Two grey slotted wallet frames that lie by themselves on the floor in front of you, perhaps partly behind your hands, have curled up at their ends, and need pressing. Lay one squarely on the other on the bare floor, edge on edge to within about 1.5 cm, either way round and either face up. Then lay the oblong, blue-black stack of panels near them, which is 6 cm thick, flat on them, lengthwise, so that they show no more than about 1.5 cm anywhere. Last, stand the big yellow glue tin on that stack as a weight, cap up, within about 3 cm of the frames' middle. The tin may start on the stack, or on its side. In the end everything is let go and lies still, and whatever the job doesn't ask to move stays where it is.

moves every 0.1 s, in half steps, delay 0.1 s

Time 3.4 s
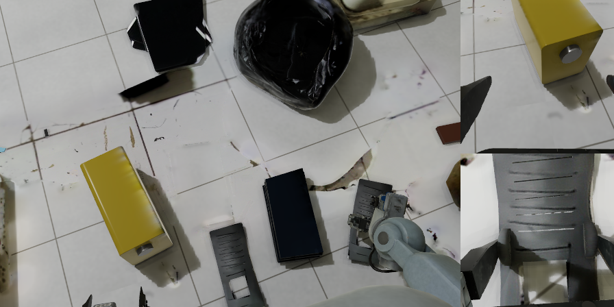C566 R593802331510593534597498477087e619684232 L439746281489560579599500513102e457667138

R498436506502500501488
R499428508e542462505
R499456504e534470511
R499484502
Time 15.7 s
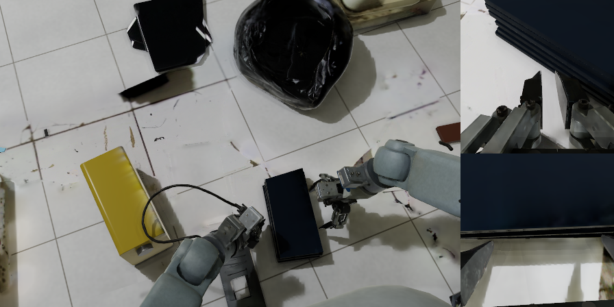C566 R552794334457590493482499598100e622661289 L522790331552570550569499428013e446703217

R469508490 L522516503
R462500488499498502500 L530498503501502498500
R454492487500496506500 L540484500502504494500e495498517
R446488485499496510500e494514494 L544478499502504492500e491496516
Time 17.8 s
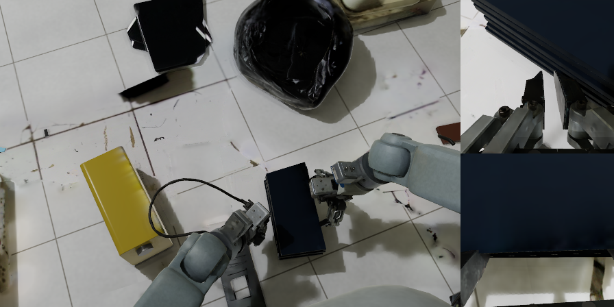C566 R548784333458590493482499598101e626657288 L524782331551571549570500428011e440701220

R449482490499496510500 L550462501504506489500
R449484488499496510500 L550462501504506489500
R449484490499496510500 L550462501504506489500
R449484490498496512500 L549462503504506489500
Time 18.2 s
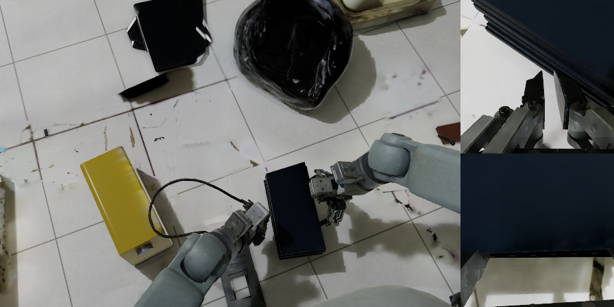C566 R548784333458591493482499598101e626657288 L524782331551571549570500428011e440701220

R449484490498496512500 L549462503504506489500
R449484490499496510500 L549464503506504489500
R449484490499496510500 L550464501505504491500
R447484489499496510500 L548464501503504490500
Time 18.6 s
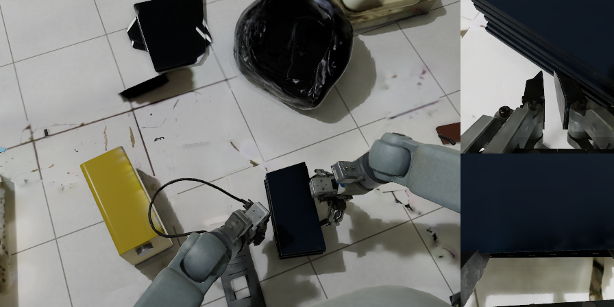C566 R548784333458590493482499598101e626657288 L524782331551571549570500428011e440701220

R449484490501496511500 L550464501504506489500
R449484490501496511500 L549464503504506489500
R449484490499496510500 L550464501504506489500
R449484488499496510500 L551464499504506489500
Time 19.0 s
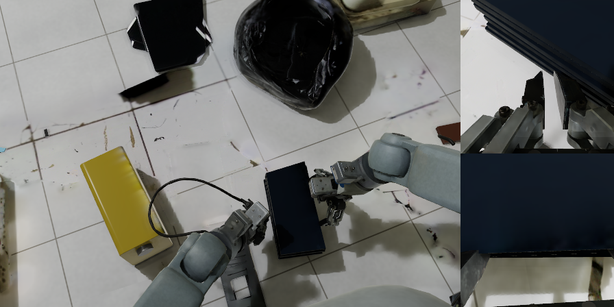C566 R548784333458590493482499598101e626657288 L524782331551571549570500428011e439701220

R449484488499496510500 L550464501504504489500
R449484488499496510500 L550464501504504489500
R440482479499496510500 L537464491503504490500
R431482468499494510500 L523466480505502491500
R411482449500492513500 L504464459505500491500
R400482433498490512500 L493464443503500490500
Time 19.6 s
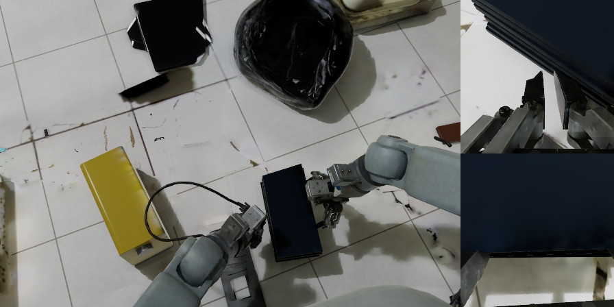C566 R544784330458590493481499598101e626657288 L521782328550571550570501429011e437701216

R391480421499490510500 L483464434503498490500
R386478418499490510500 L477462432503498490500
R385476413498490512500 L474462429504498489500e450474427
R384476415498488512500 L474462431506496489500
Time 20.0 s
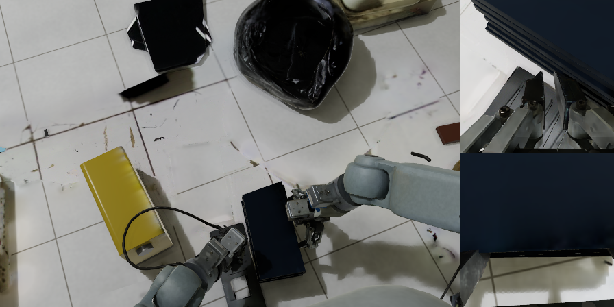C566 R531783318458590491478499597101e625659287 L508781315547571552573501432011e427697202

R387476414498488512500 L476464431505498491500
R391476415498490512500e479540487 L475466433503498490500
R403482427499492510500e477540486 L489472450503498490500
R416488440498494512500 L499480464505498491500
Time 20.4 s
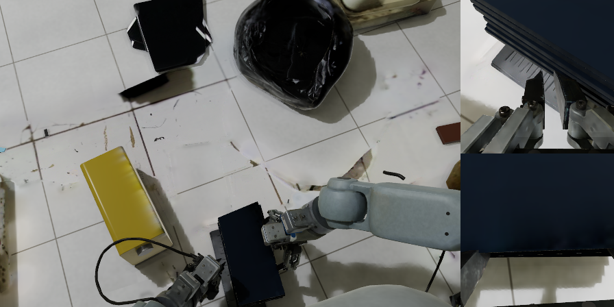C566 R518783304457590490473498596101e622664286 L494780300545571554576501435011e418690189

R435502460498494512500 L519492485505500491500
R446514470497494510500 L533504496503502490500
R455522477497496510500 L541510504505504491500
R459524478497498510500 L544512506505504491500
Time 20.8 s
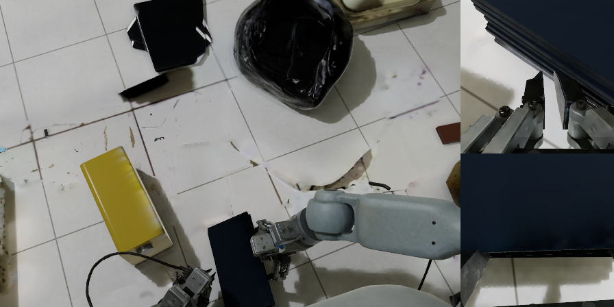C566 R513787301456589489471498596101e619669285 L489785296543572555577502436011e416688185

R463522478498498508500 L547514504503504490500
R463520478498496508500 L546514502503504490500
R471508485498496508500 L535502503502502492500
R478500489498498506500 L526490504502502492500
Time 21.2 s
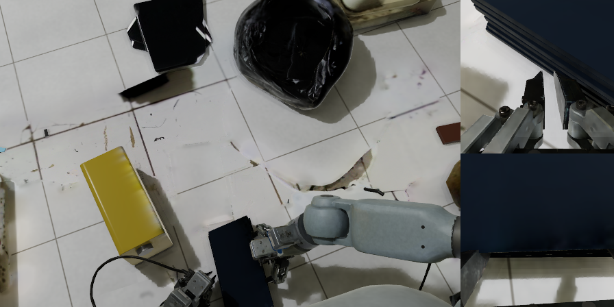C566 R513794300457590489472498596101e616672285 L489792296543572555577503436011e419690187

R493498496499500502500 L511490506502502494500
R506502502 L497494503501500498500
R522500505 L491494501
R537500508 L487494500
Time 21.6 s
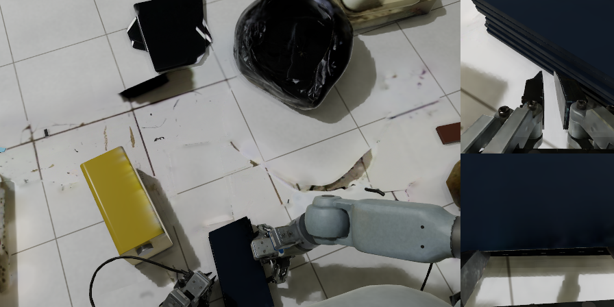C566 R514795300456589489471498596101e616672285 L489792296544571555577502436012e418690187

R529502507 L490496499
R511502504 L494498500
Re501506490
Re501506490
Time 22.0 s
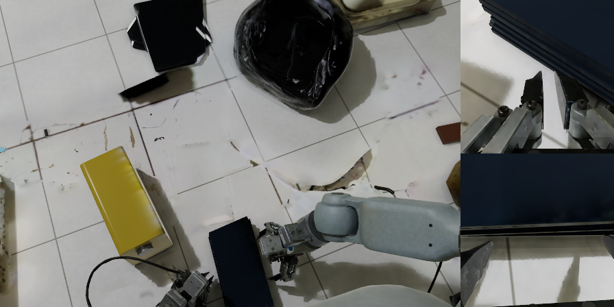C566 R518795301456589489471498596101e618671284 L488792296544571555577502436012e418689187

hold
hold
hold
hold
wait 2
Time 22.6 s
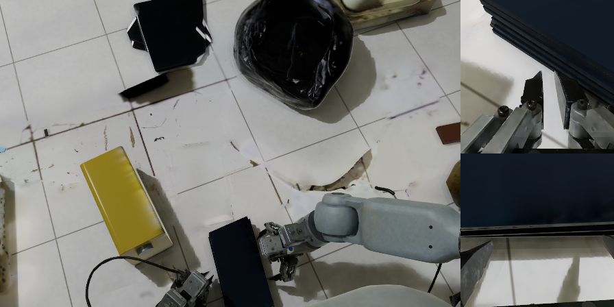C566 R518795301456589489471498596101e618671283 L488791296544571555577502436012e417689187

hold
R504494499 L492480498
R506488500 L483460495
R511480504 L463440497499484496540
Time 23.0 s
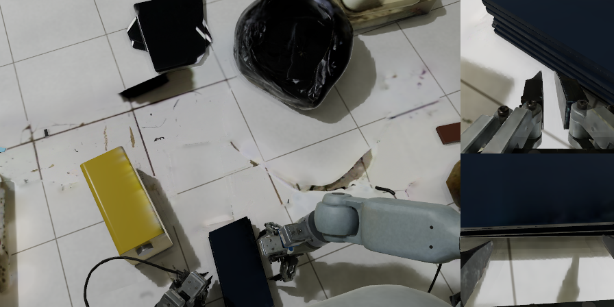C566 R518794301456589489471498596101e619671283 L486789295544571555577502436012e416688185

R513472504 L452430499501466490540
R517464507 L448444500500452485540
R517458512 L448460500499442483526
R519456512 L449470503499438483515
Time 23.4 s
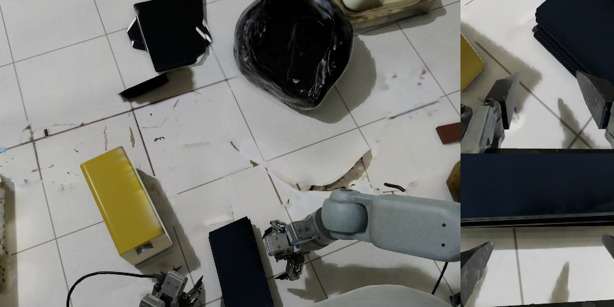C566 R522789301456589488471498596101e622667282 L475778296533568566591495460058e416683175

R521456513 L451474501499438483506
R522458511 L447474502499438483500
R521458513 L447474502499438483500e594512450
R517464512 L448474505499440485500e599514460
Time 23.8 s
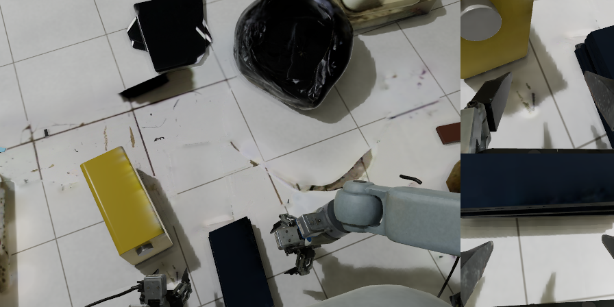C566 R526781303456589488471498596101e627661282 L463772296508566575598482505068e430684163

R515470511 L449476503499440483500
R510478507 L459480504500456487500
R508482509 L472486502499470491500
R503488505 L485494501499484496500
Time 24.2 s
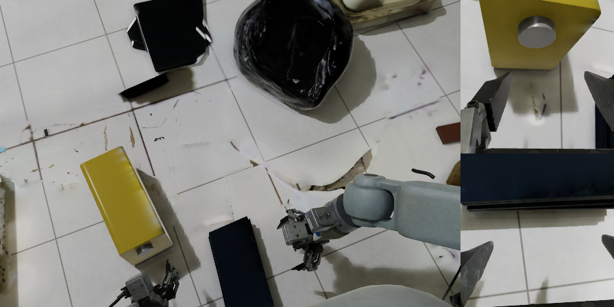C566 R530776304456589488471498596101e630656281 L454768296488567573588473539068e446687158

R501492504
R499496504
R499496504
R499498504
R499498504
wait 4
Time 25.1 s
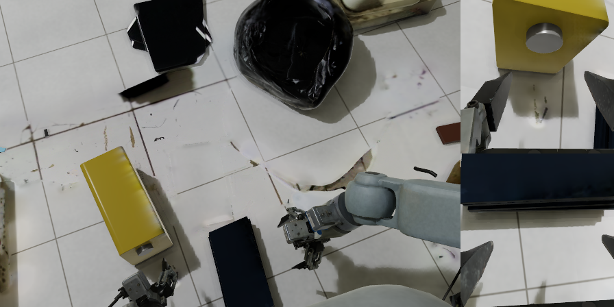C566 R530775305456589489471498596101e631656281 L452768296485567573586472543068e449687159

L494508513
L489514528
L484514537
L484514537
L487512529
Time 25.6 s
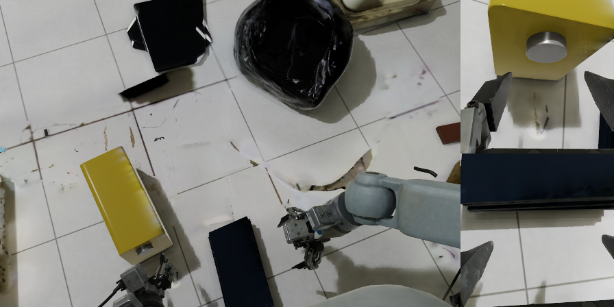C566 R530775305456589489471498596101e631656281 L450770301485567572585472544068e448690162

L490506526
L493504523e481508521
L493502523e478508522
L496502513501502503460
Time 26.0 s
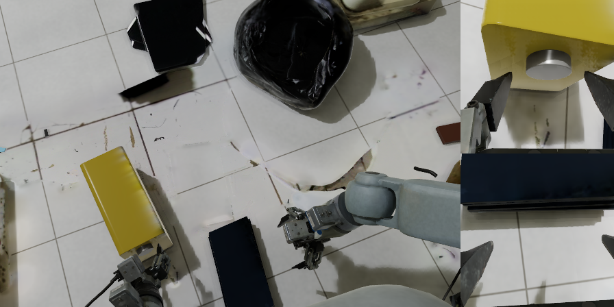C566 R530775305456589489471498596101e631656281 L448772306485567572585471544068e447692167

L500500506501500503460
L502500501500502500460
L501498503500502500462
L501498503500500500462
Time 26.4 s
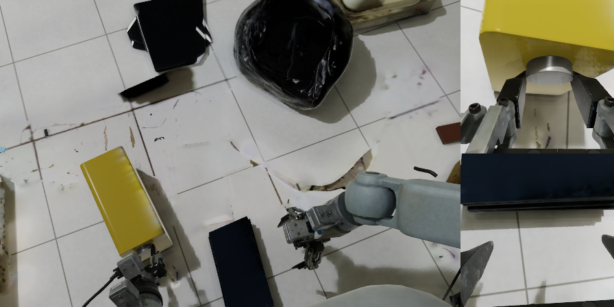C566 R530775305456589489471498596101e631656281 L448772307485567573585472544040e446693168

L501498503500500500462
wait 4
L499492504
L498486506496500499490
L494474511494500498490
